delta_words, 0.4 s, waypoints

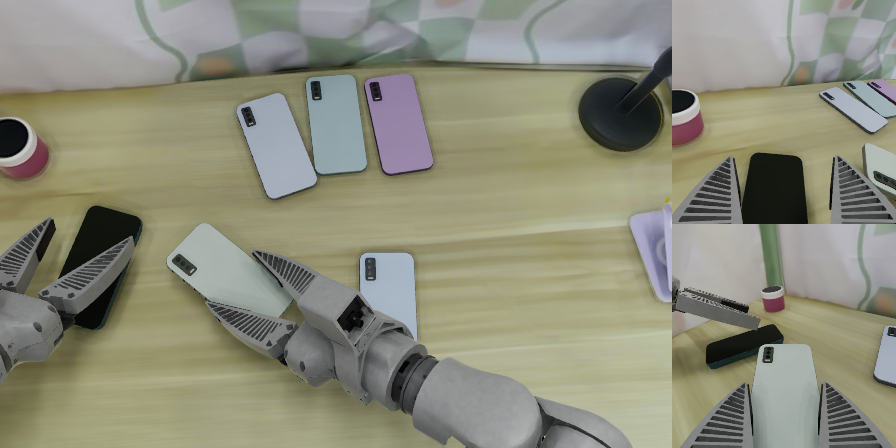R -92 716 162, -74 47 48, 60 13 79, 71. L -272 702 212, 28 56 78, 96 -14 -25, 94. Camera 773, 3 95 32, 100 -3 0

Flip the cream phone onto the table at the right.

R right 25 up 33 away 11 tipnear 11 cw 12 tipleft 22 close 17 L right 44 up 36 away 7 ccw 1 tipright 22 open 2
